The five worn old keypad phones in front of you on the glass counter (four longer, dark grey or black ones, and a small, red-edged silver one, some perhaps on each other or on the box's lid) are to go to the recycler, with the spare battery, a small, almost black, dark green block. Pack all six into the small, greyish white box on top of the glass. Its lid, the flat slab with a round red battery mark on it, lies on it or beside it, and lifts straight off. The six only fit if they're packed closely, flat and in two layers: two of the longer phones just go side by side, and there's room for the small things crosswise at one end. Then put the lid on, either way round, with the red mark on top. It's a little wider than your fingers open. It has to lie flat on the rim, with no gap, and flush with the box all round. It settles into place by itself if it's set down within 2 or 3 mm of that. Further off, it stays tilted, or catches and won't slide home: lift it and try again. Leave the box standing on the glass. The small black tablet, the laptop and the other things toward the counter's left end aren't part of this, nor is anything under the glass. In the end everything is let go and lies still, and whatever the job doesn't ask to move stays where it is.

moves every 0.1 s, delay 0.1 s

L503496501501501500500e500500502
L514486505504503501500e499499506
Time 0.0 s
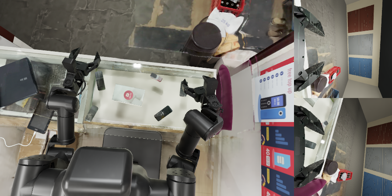C580 R564709321485558580598499519095e542702206 L426710361522527594597500477095e402704218

L529470510508507502500e497498513
L545456513511512503500e496496521
L558443512515515505500e495494527
L570433507519518507500e494492531
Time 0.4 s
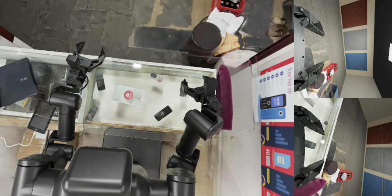C580 R564709321485558580598499519095e542702206 L440697365532517593594507466095e401703223

L581428498521521508500e492489535
L588426487522523510500e491486539
L594429474524526512500e490482542
L596437460526528515500e489478543
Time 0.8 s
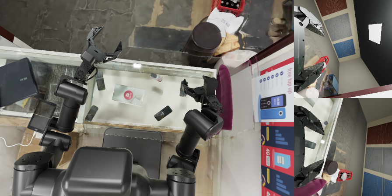C580 R564709321485558580598499519095e542702206 L472668362558496581578531446095e398698237

L592452448526528518500e488474542
L586469436526528520500e487470541
L576489429526529522500e485467539
L562511426525529525500e484463537
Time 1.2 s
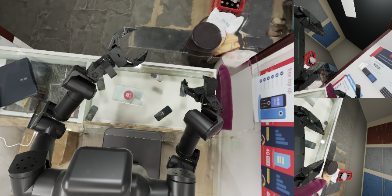C580 R564709321485558580598499519095e542702206 L509651340587491548541569440095e393688253

L544531430524527527500e483460533
L525549435523526529500e482458529
L505564445522524530500e481457524
L484573457520522531500e480457520
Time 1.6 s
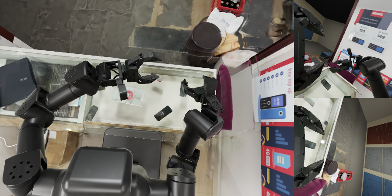C580 R564709321485558580598499519095e542702206 L525669308597522508482592465095e385671266

L465578469517519532500e480457515
L449576482516517531500e480458511
L436572490514515531500e480460507
L426565499511512530500e481463503
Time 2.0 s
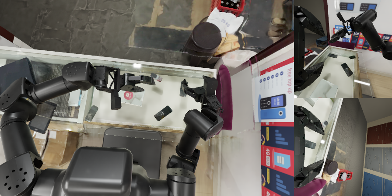C580 R564709321485558580598499519095e542702206 L506700298578562494438578495095e377655270

L421556503509511528500e482466500
L420546507508509525500e483469497
L422536508506507522500e484473495
L427528508504505520500e485477494
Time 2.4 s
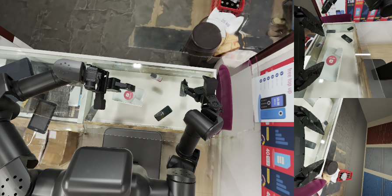C580 R564709321485558580598499519095e542702206 L475720298550586493415551513095e371643270

L437521507504503517500e488481494
L449515505503503513500e490485494
L462509502501502509500e493490496
L477505503501501505500e496494497
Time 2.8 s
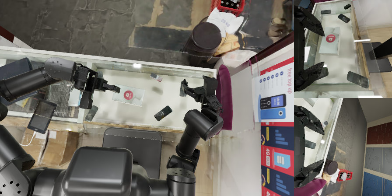C580 R564709321485558580598499519095e542702206 L455727300534594494408534518095e367637268

L490502502e498497499
L497500500
hold
hold
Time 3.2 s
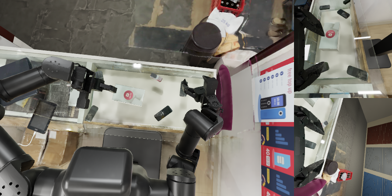C580 R564709321485558580598499519095e542702207 L451728300531595495407531519095e366636268

hold
R498498502500499499500e501500501
R492493508502496497500e503499503
R483486516504491495500e505498506
R474480522506486492500e508497510
R464474526507482489500e511496513
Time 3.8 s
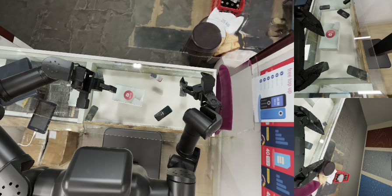C580 R558704326480555581595491530095e544701209 L451728300531595495407531519095e366636267

R455471528508479487500e513494516
R447469528510476485500e515493518
R439469524510473483500e516491519
R433473517510470481500e518489521
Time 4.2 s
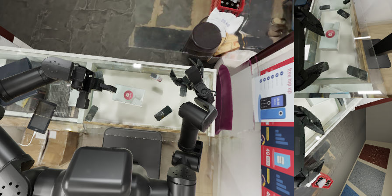C580 R540693336466551579580471553095e548699214 L451728300531595495407531519095e366636267

R429477511511469480500e519487521
R429485502510468479500e520486521
R429494492509467477500e520484521
R435503485509467476500e521483521
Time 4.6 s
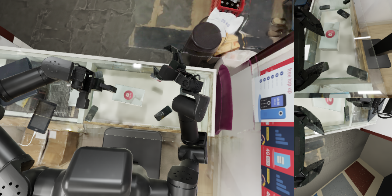C580 R510686338447552567537443574095e556694222 L451728300531595495407531519095e366636267

R441513477508466476500e521481519
R452522470506467476500e521480518
R464530466505468476500e520479516
R476536463504469476500e520479514
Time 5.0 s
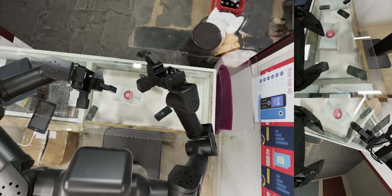C580 R485693325439567542473432568095e564686230 L451728300531595495407531519095e366636267

R488540462503471477500e519479512
R499541463502473478500e518480510
R509540464501476479500e517480508
R516538466500478481500e516481507
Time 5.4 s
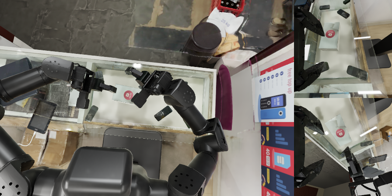C580 R482708311448582525434443549095e570679234 L451728300531595495407531519095e366636267

R521534469499480483500e514483505
R524530474498483485500e512485504
R523525478498486488500e510487503
R521519483499489491500e509489501
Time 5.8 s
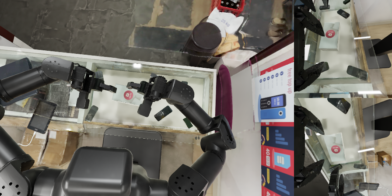C580 R491722297464593510411463526095e576673236 L451728300531595495407531519095e366636267

R517514487499492493500e507492500
R511508493499496495500e504495501
R505503497e502498501
R502500500
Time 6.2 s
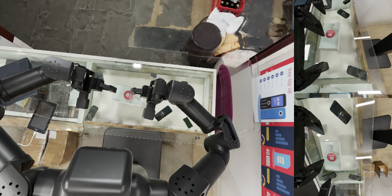C580 R495726294470595507407469520095e577670236 L451728300531595495407531519095e366636267

hold
hold
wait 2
R500502500500499500474 L504500501500500500478
R498502501500499500474 L508499502500500500478
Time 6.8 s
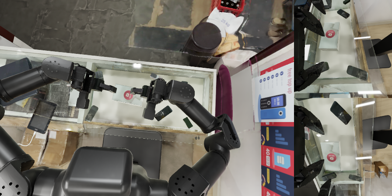C580 R495726294470595506407469520093e577670236 L451728300531595494407531519094e366636268

R497502501500499501460 L510498503500500501461
R497501501501499501463 L509499504500500501470
R498501501501500500476 L509499504500500500482
R498501500500500500489 L507499503500500500494
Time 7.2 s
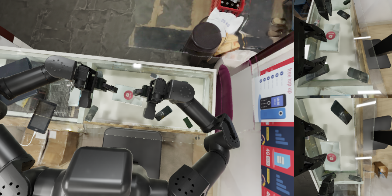C580 R495726295470595507407469519051e577670237 L454727301530595494407531519056e368636270

R498501500 L507499503500500500490
L507499503500500500491
L508499504500500500493
L506499503
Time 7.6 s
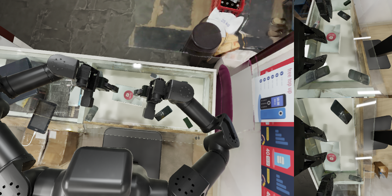C580 R495727295470595506407469519045e577670237 L457727301530595493407531519045e370636271

L503499502
L501499502
L501499501
L501499501
L502499501
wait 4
R499501500 L501501500
R499501499 L501502500
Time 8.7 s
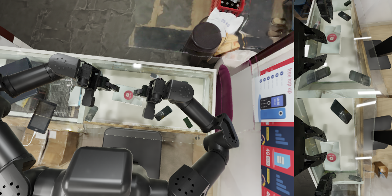C580 R495727295470595506407469519045e577670237 L458727302530595493407531519045e371636272

R499504499 L502505500
R500507500 L502508499
R499512499 L502512498501500500500
R499515499 L502515498
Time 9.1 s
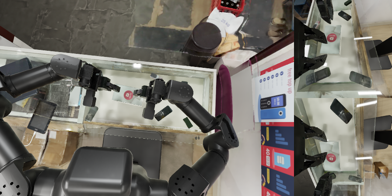C580 R494729295470595507407469518045e576671237 L459729302530595494407531519045e372637272

R499515498 L501517497
R499513499 L500515498
R499510499 L499512498
R498508499 L501509498
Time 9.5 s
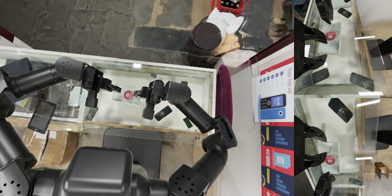C580 R494734295470595507407469518045e576672236 L459734302530595495407531519045e373639272

R497507500 L502509498
R498505499 L501506498
R497502500 L501504498
R495502500 L503503498
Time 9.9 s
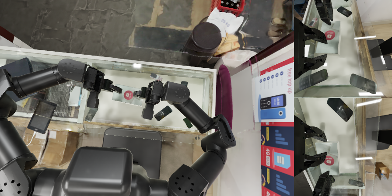C580 R493736295470595506407469519045e575673236 L460736302530595495407531519045e374640273

R494501501 L504503498
R495500501 L504502497
R494499501 L505501497
R494499501 L505501496
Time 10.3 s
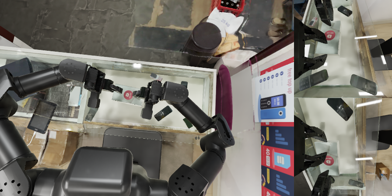C580 R493737295471595506406470519045e574674237 L461736302529596495406529519045e374640273

R495499501 L505501496
R495499500 L504500496
R495499500 L504500496
R495499500 L504500496
R495499500 L504500496
R495499500 L504500496
R495499500 L504500496
R495499500 L504500496
R495499500 L504500496
R495499500 L504500496
R495499500 L504500496
R495499500 L504500496
R495499500 L504500496
R495495500 L504497496
R495491500 L504493496
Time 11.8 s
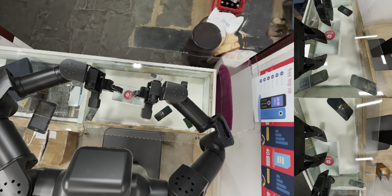C580 R493737295471596506406470519046e574674237 L461737302529596495406529519046e374640273

R494484494 L502486492
R493479490 L501480488
R491481479 L499480477
R489485469 L498483469
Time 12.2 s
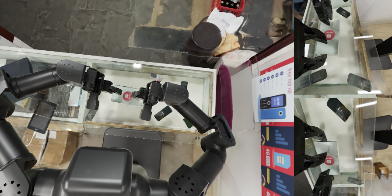C580 R492731291471596507406471519046e575673235 L459731297528596495406529519046e371639271

R491491475 L499489475
R491497475 L499495474
R489499470 L498498468
R488501465 L496500464
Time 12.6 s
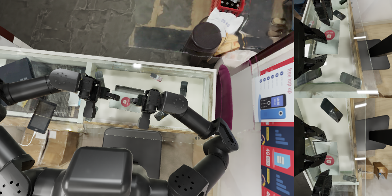C580 R489729281471596507406471519046e578674230 L457729287529596496406529519046e364638266

R488506465 L496505464
R487511464 L496510463
R488511469 L497511467
R489514475 L499515473
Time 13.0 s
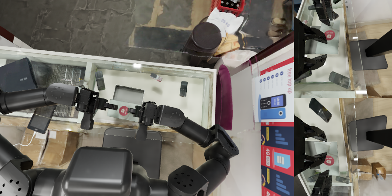C580 R487732270472596507406471519046e579676224 L455732276529596496406529519046e360640261

R491516482 L500517480
R491516483 L501517481
R493509489 L502510487
R493508493 L503509490
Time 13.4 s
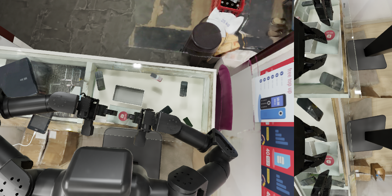C580 R486739263472596507406471519046e579678220 L453739270528596496406529519046e358643259

R494509496 L504509494
R494509496 L504509493
R494506497 L504507494
R494504497 L504505495
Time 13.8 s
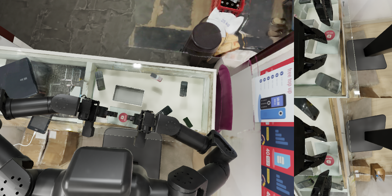C580 R485743262472596507406471519046e579679218 L453743269529596495406529519046e359645259

R494504498 L504505496
R494504499 L504506497
R494504499 L504506497
R494502499 L504504497
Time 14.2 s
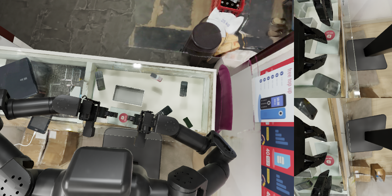C580 R485746262472596506406471519046e579680218 L453746269529596495406529519046e359646259

R494501499 L504502497
R494499499 L504500497
R494499499 L504500497
R494499499 L504500497
R494499499 L504500497
R494499499 L504500497
R494499499 L504500497
R494499499 L504500497
R494499499 L504500497
R494499499 L504500497
R494499499 L504500497
R494499499 L504500497
R494499499 L504500497
R494499499 L504500497
R494499499500500502521 L504500497499501498522
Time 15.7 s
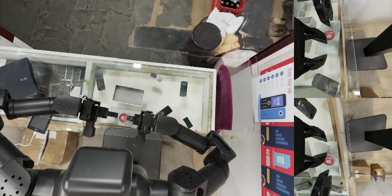C580 R485746262472596506406471519047e579680218 L453746268529596495406529519047e359646259

R494499499500500502521 L504500497499501498522
R496499499500500501516 L502500497500501500516
R501500499500501500506 L499501499500500501506
hold
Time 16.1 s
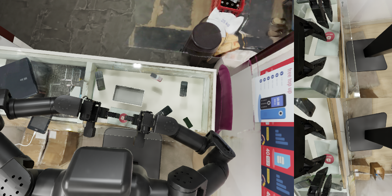C580 R483746261469595507407469519067e578680218 L455746267530595494407531520067e360646259

hold
hold
hold
R502498501 L498498500
R503496500 L497496500
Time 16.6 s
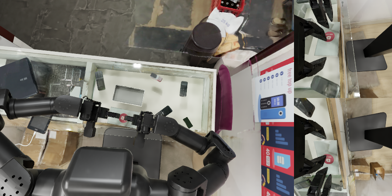C580 R484746261470595507407469519067e579680217 L455746267530595494407531519067e360646259

R504489499 L495489502
R506484499 L494483503
R506481500 L495479505
R506480501 L496478505
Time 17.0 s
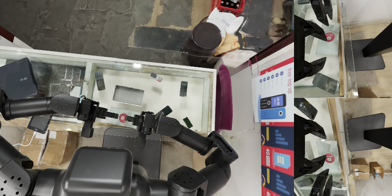C580 R485740261469595506407469519067e580678217 L452741267530595493407531519067e358644257

R504484501 L497483504
R502489501 L498488504
R501495500 L499493502
R501498501 L500496503
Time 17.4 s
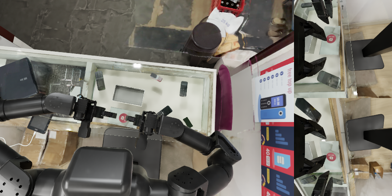C580 R486736261469595507407469519067e582677217 L452736267530595494407531519067e356642256

L500498502
L500498502
L500499502
L500499502
L500499502
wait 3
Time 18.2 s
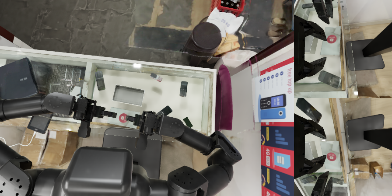C580 R486735261469595507407469519067e582676218 L452736268530595494407531519067e356641256

hold
R501496503500498499495 L495495501
R502493506500496499495 L491490502500501501500
R504490515501493499490 L482484506501503503500
R507489520502491498492 L476479508502504504500
R506491520502493498495 L480483509502502503500
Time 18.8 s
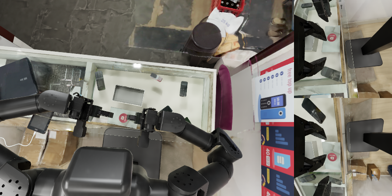C580 R489733264471596504405471510059e581675223 L445730269526596493406527523067e353638253

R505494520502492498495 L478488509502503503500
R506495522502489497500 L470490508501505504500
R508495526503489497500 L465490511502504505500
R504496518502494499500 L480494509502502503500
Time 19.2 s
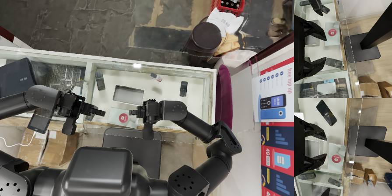C580 R491731271474597502403474498055e580672229 L435726271521598494407522528067e350635249

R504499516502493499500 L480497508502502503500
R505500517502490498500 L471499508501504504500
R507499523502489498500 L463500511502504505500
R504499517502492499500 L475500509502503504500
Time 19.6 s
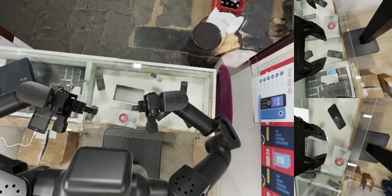C580 R494731278477597502404477486054e578670236 L424725274515599495407516533067e348634246

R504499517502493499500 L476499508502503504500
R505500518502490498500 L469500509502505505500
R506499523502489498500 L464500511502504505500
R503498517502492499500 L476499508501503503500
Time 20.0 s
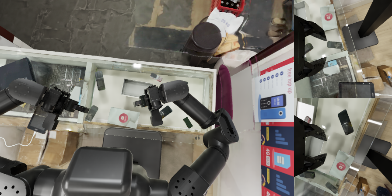C580 R498731286479598501406480470054e574667243 L410725278507600497409508540067e346633242

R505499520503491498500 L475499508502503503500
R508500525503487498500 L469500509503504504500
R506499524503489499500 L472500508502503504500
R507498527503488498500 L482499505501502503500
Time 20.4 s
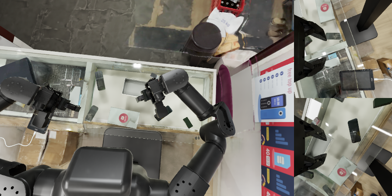C580 R501731295481598502411484456054e570663250 L399725281502600499411502545067e345632239

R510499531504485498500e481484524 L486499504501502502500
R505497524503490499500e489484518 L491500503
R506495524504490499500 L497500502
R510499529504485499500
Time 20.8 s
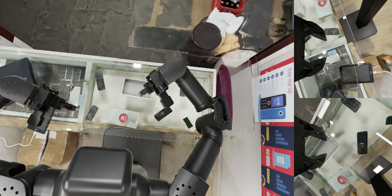C580 R505732304484599503420489440054e565657257 L395725282500600500411500546067e345632238

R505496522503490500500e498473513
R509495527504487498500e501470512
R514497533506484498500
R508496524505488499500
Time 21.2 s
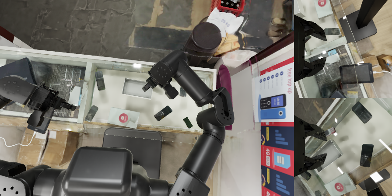C580 R507731313483598504429491430054e564650261 L395725282500600500411500546067e345632238

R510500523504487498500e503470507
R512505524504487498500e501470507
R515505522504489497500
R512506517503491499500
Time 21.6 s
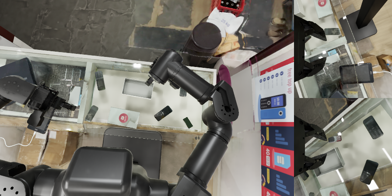C580 R510732323482598507443496418054e564640264 L395725282500600500411500546067e345632238

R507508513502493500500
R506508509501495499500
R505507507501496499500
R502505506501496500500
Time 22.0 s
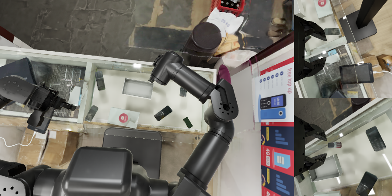C580 R514735328482598509450499413054e564638264 L395725282500600500411500546067e345632239

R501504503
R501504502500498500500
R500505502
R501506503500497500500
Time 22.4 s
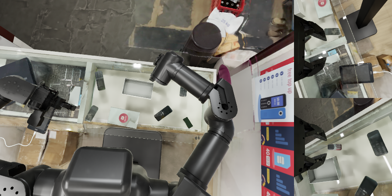C580 R514736330482598509453500412054e564638264 L395725282500600500411500546067e345632239

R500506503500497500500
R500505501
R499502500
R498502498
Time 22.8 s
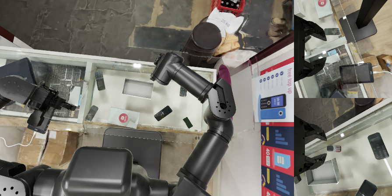C580 R515737332482598509455500411054e563638265 L395725282500600500411500546067e345632239

R498502498
R498501498
R499501499
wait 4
R498504499
R497507498500501500500
R496511498501501500493
R496513499501501500493
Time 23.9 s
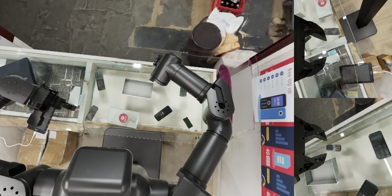C580 R514740331482598510455500411053e563640265 L395725282500600500411500546067e345632239

R496513498500501500494
R497507499
R498505500
R499505501
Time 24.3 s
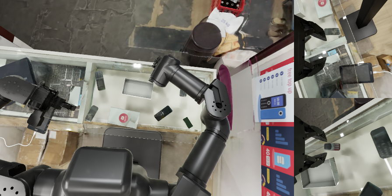C580 R513744330482598510454500411047e562642265 L395725282500600500411500546067e345632239

R499506500
R500506501
R500506501
R500506500
